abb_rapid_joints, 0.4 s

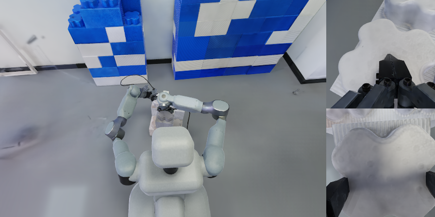R joints 26 69 -61 92 164 -7 87, 506 -17 404, 20 -6 -98, -22 -98 2, 87. L joints 3 -68 19 -49 -9 19 66, 681 20 355, 20 -69 -70, -97 -23 -5, 0. Camera -178 48 1620, 51 -3 -86, -6 -100 0
T_ROB_R: MoveAbsJ [25.5,69.0,-61.1,91.7,164.2,-6.7,87.2], vmax, fine, tool0;
T_ROB_R: g_MoveTo 86.6;
T_ROB_L: MoveAbsJ [2.8,-68.2,18.9,-49.2,-9.2,19.0,65.8], vmax, fine, tool0;
T_ROB_L: g_MoveTo 0.0;

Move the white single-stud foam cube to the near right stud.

T_ROB_R: MoveAbsJ [25.5,61.3,-61.4,97.8,163.9,-8.3,86.4], vmax, fine, tool0;
T_ROB_R: g_MoveTo 80.2;
T_ROB_L: MoveAbsJ [3.0,-68.2,19.4,-48.9,-8.8,19.4,65.9], vmax, fine, tool0;
